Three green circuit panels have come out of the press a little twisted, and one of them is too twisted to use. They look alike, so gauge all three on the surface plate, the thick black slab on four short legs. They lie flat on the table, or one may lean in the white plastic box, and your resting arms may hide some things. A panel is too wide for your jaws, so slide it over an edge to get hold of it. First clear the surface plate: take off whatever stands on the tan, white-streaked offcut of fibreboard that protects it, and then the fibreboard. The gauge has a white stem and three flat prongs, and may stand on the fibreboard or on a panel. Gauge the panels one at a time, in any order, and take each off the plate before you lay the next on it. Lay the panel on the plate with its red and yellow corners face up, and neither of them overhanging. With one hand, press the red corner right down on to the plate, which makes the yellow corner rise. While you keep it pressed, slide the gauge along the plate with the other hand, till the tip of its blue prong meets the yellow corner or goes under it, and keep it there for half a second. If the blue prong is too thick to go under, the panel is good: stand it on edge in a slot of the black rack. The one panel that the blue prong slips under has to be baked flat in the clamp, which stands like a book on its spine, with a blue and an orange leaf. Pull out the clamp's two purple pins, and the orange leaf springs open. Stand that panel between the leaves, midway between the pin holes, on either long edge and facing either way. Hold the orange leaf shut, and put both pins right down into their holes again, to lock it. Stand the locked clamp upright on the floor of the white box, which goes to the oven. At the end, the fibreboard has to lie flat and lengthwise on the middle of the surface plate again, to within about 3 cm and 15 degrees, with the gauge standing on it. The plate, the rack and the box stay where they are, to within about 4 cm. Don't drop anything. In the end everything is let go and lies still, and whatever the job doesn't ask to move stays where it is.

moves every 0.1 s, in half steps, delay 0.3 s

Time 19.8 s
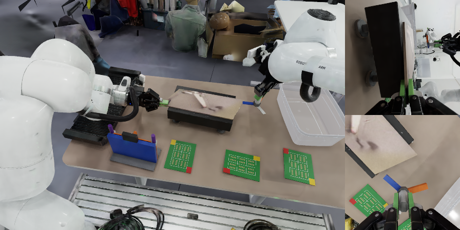C549 R581648403488598517582500558019e612563276 L494674420599511489511401499007e424580344

hold
hold
hold
hold
hold
hold
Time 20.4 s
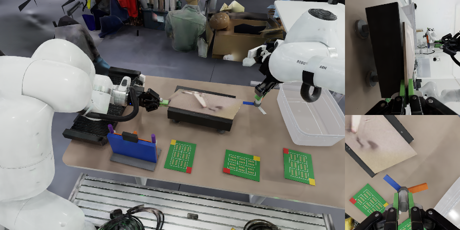C549 R582647402488598517582500558019e613563275 L494674420599512489511401499007e424580344

L498464500498500492492
L496428499499500482492
L456414494498500480493
L417428490497500484494
L381450484498500490494
L375460483499500494494
L374466481
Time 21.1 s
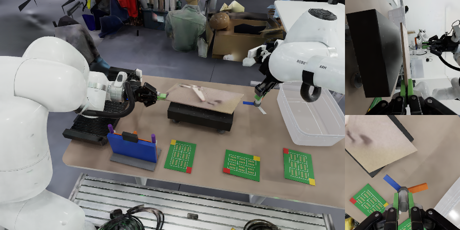C549 R582647402488598517582500558019e612563275 L492665420599504489504400499006e422578342

L374466481501500496494
L373472484
L373478484499500496494
L375490483
L373498484
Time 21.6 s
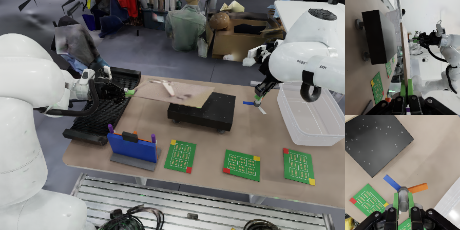C549 R582647402488598517582500558019e612563275 L455657418600501492501400500006e410576340

L375508485501502496494
L375514487
L379524485501500496494
L379530485
L381538486
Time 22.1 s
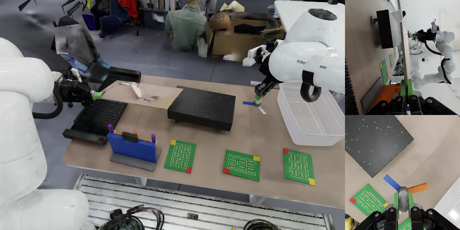C549 R582647402488598517582500558019e612563275 L422659415600502494502400500006e399582345

L382540488501500496494
L384540490
L384538488
L394542488
L404548490501502496494
